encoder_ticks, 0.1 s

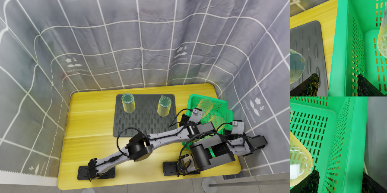R joints -77 87 48 -28 -39 -62, 172 -512 83, 68 -16 -72, -16 -99 7, 46. L joints -76 148 137 -56 -49 -43, 266 -289 93, 79 -6 -61, -26 -93 -25, 45. Camera -92 -31 992, 49 -2 -87, -4 -100 0
1170,3033,2592,1724,1604,1341,46,1187,3736,3605,1411,1494,1558,45

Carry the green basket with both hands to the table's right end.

1154,2948,2700,1521,1564,1413,46,1194,3704,3652,1293,1506,1510,46
